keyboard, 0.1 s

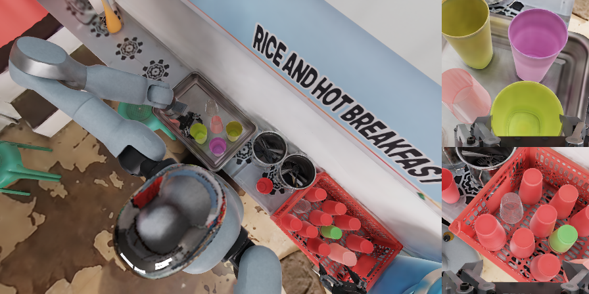R 368 810 -220, 7 91 40, 98 1 -17, 91. L -111 1021 306, 42 88 -22, -47 0 -88, 78. Camera 1142, -1 98 22, 100 1 0

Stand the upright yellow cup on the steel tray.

L> x7
